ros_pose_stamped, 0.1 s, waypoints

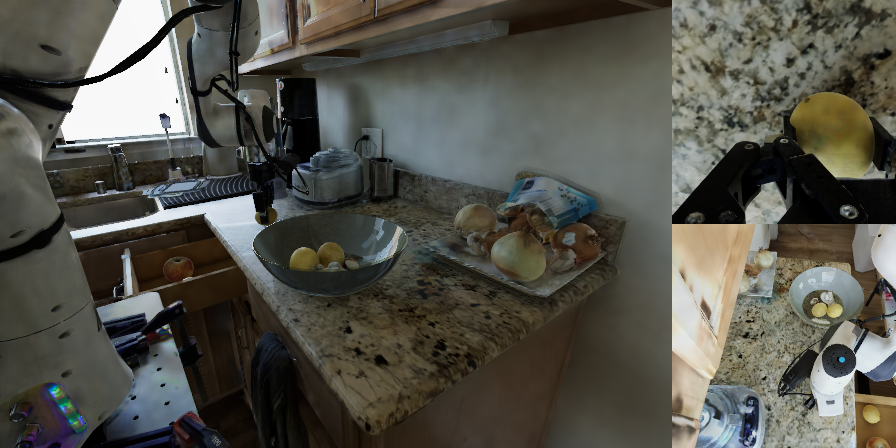R 453 393 27, 0 1 -100, -60 -80 -1, 53. Camera 112 -474 348, 52 77 -36, 82 -57 -3
pose: {position: {x: 0.4529, y: 0.3926, z: 0.0271}, orientation: {x: -0.948, y: 0.319, z: -0.001, w: 0.003}}
gripper: {position: 0.0532}

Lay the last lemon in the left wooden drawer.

pose: {position: {x: 0.4504, y: 0.3904, z: 0.0786}, orientation: {x: -0.947, y: 0.322, z: 0.002, w: 0.002}}
gripper: {position: 0.0126}
